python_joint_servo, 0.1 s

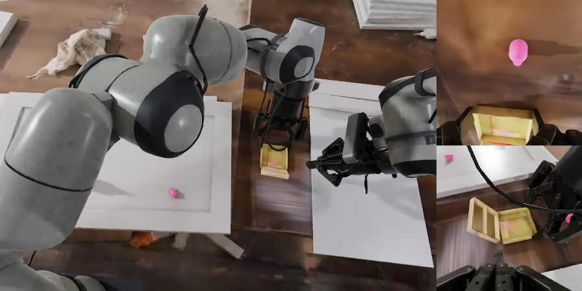R joints 24 8 -33 -152 73 132 -150, 395 -225 78, 14 65 -75, 98 -21 0, 0. L joints -22 60 -22 -70 4 103 -42, 473 -138 9, -47 4 -88, 3 -100 -6, 75. Camera 2 11 865, 47 1 -88, 11 -99 4
right.servo_j([0.421, 0.134, -0.576, -2.657, 1.266, 2.302, -2.618])
right.gripper.move(0.000)
left.servo_j([-0.386, 1.049, -0.380, -1.213, 0.063, 1.792, -0.728])
left.gripper.move(0.075)

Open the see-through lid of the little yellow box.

right.servo_j([0.422, 0.135, -0.575, -2.658, 1.266, 2.305, -2.620])
left.gripper.move(0.066)
